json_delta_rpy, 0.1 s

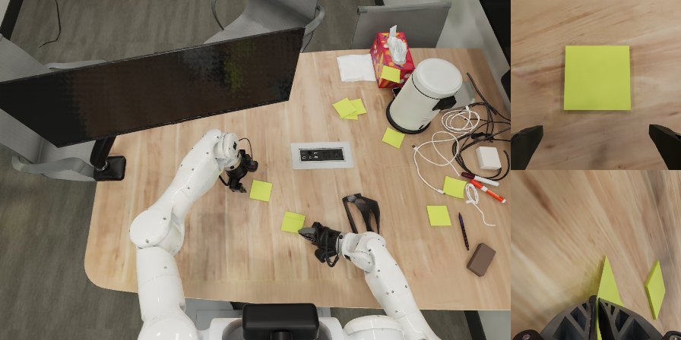R 347 -134 32, 37 71 -59, 44 43 79, 1. L 521 68 79, -7 -32 -95, -98 22 0, 79. Camera 67 49 1164, 42 -1 -91, 0 -100 1

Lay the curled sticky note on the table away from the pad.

{"right": {"position": {"x": -0.6, "y": -1.4, "z": -2.1}, "rotation": {"roll": -0.2, "pitch": 0.6, "yaw": 0.0}, "grip": 0.30}, "left": {"rotation": {"roll": 0.1, "pitch": 0.1, "yaw": 0.1}, "grip": 1.00}}
